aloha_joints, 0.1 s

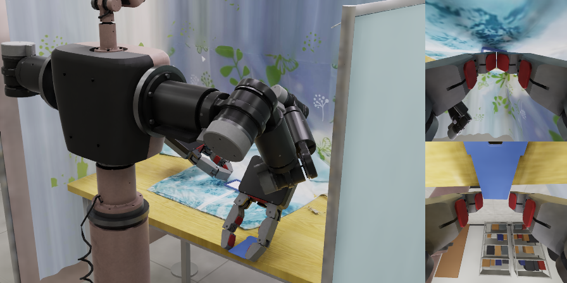R joints -55 91 -132 86 64 -133 -109, 161 -279 19, -62 3 -78, -6 -100 0, 58. L joints 3 98 -112 15 -41 61 -89, 539 29 31, 16 -85 -50, 98 18 0, 3. Camera -843 -989 752, 74 59 -33, 62 -78 0
[0.046, 1.713, -1.963, 0.263, -0.707, 1.058, -1.550, 0.03, -0.963, 1.594, -2.295, 1.509, 1.114, -2.314, -1.901, 0.55]

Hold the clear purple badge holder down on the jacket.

[0.046, 1.713, -1.963, 0.263, -0.707, 1.058, -1.550, 0.03, -0.962, 1.591, -2.288, 1.516, 1.119, -2.315, -1.897, 0.54]
